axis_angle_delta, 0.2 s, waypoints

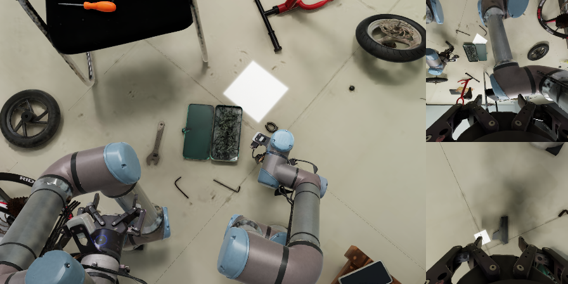R 355 -268 31, -1 0 -100, -46 89 0, 88. L 130 166 623, 80 10 -59, -5 99 11, 88. Camera 113 -105 1439, 20 6 -98, 8 -100 -4

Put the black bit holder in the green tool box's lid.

right position: 0.1 0.0 -1.3; rotation: 0.21 -0.77 0.60 0.5; gripper: 6.6
left position: -0.1 0.0 0.0; rotation: 0.94 0.16 0.31 0.1
